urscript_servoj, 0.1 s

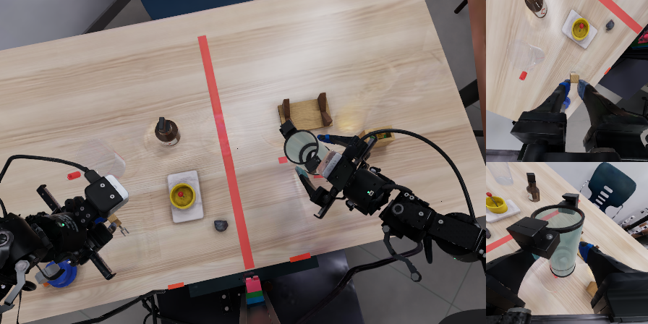R joints 11 62 -66 93 33 -11 13, 275 -140 127, 72 49 -48, 66 -71 27, 60. L joints -28 -79 51 111 -60 -27 51, 222 220 171, 15 -23 -96, -87 -50 -2, 12. Camera 148 15 779, 21 -5 -98, -21 -98 1
servoj([0.1979, 1.0897, -1.1492, 1.6294, 0.5842, -0.1989, 0.2219]) # right
rq_move(92) # right
servoj([-0.4806, -1.3868, 0.8959, 1.9323, -1.0440, -0.4772, 0.8897]) # left
rq_move(221) # left

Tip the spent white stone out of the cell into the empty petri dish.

servoj([0.1630, 1.2062, -1.1844, 1.7969, 0.4728, -0.3873, -0.0084]) # right
rq_move(202) # right
servoj([-0.3724, -1.4830, 0.9733, 1.9111, -0.8375, -0.5703, 0.7133]) # left
rq_move(255) # left
